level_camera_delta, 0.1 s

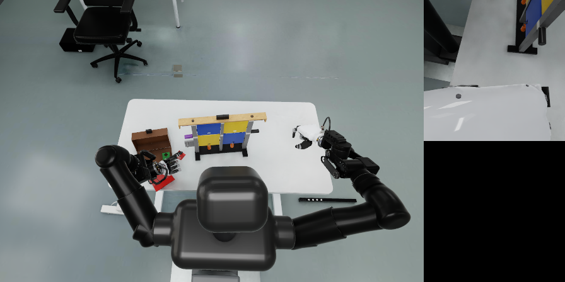R 367 912 483, -50 87 -1, -15 -7 99, 37, tips -54 109 197, -55 181 186, -64 128 153, -84 130 144, -104 131 134. L -172 1078 491, 49 18 85, -41 91 4, 60, tips 39 112 194, 41 193 191, 56 130 159, 76 134 150, 96 137 141. Camera 1190, -1 88 47, 100 1 0

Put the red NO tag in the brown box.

R500500500500500500504t500500500i500499500 L490503504499514513455
